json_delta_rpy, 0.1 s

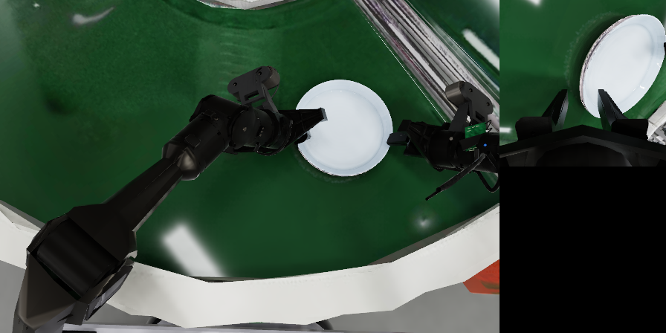R 398 -260 48, 27 45 -85, 23 82 52, 36. L 403 -79 36, 19 -46 -87, -25 83 -50, 32. Camera 153 8 865, 22 -1 -97, 6 -100 3

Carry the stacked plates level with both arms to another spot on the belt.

{"right": {"position": {"x": 1.1, "y": 0.8, "z": -2.5}}, "left": {"position": {"x": -0.1, "y": -1.0, "z": -1.2}, "rotation": {"roll": -0.4, "pitch": 0.1, "yaw": -0.1}, "grip": 0.36}}
